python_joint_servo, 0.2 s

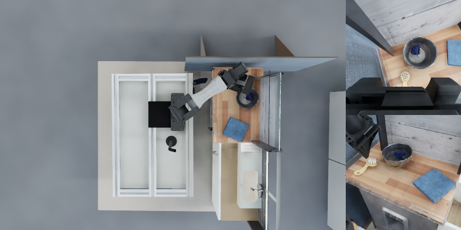R joints 35 90 60 -42 18 52, 269 165 74, 43 -8 -90, -32 -94 -7, 42. Camera 14 52 1983, -2 -3 -100, 100 1 -2
arm.servo_j([0.612, 1.570, 1.051, -0.730, 0.314, 0.906])
arm.gripper.move(0.042)

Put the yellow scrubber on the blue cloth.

arm.servo_j([0.620, 1.601, 1.031, -0.728, 0.321, 0.921])
